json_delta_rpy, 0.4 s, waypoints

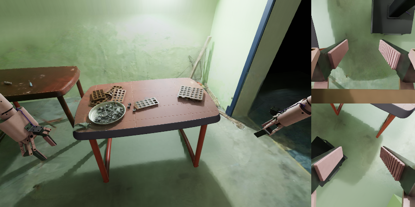R 499 -443 304, 32 26 -91, 64 -77 1, 69. L 416 423 280, -1 -26 -97, -100 -1 1, 59. Base. Camera 53 1 767, 81 0 -58, 0 -100 0

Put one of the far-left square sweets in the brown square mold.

{"right": {"grip": 0.85}, "left": {"position": {"x": -0.1, "y": 0.0, "z": 0.0}, "rotation": {"roll": 0.1, "pitch": 0.1, "yaw": 0.1}, "grip": 0.74}, "base": {"forward": 19.6, "left": 0.1, "turn_left": 0.0}}
